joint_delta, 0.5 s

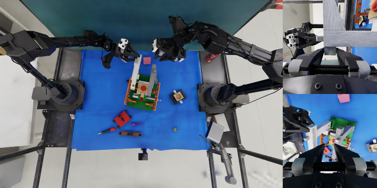R joints -24 -6 5 12 66 67, 135 -73 284, 1 43 -90, -6 -90 -43, 25. L joints 44 15 26 80 -74 42, 162 27 237, -43 -90 -2, 2 1 -100, 30. Camera -147 15 801, 21 -2 -98, 2 -100 2

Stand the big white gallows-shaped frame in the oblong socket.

R500500500500500500501 L500511512478488526470
